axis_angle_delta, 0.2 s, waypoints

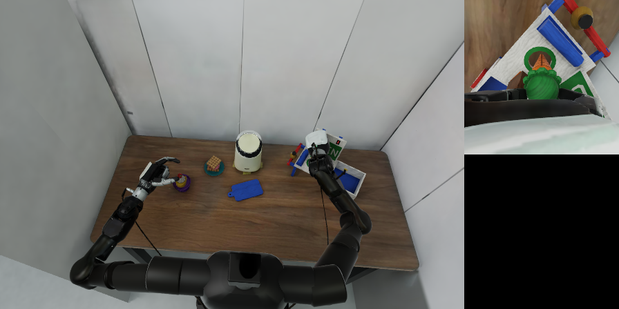R 570 -309 182, 8 -31 -95, 96 27 0, 41, tips -43 125 171, -42 191 164, -32 123 100, -54 126 97, -74 129 93. L 394 274 261, 9 -98 19, 99 11 10, 61, tips 13 113 182, 14 196 175, 16 127 110, 35 129 106, 53 131 102. Camera -137 25 1165, 57 4 -82, 6 -100 0

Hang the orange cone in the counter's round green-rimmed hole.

right position: -0.2 0.1 -2.8; rotation: 0.08 0.99 0.09 0.6; gripper: 0.0; thumb: 0.0 0.0 0.0; middle: 0.0 0.0 0.0
left position: 0.0 0.0 0.0; rotation: 0.18 -0.67 -0.72 0.1; gripper: 6.9; thumb: 0.0 0.1 0.0; index: 0.0 0.0 0.0
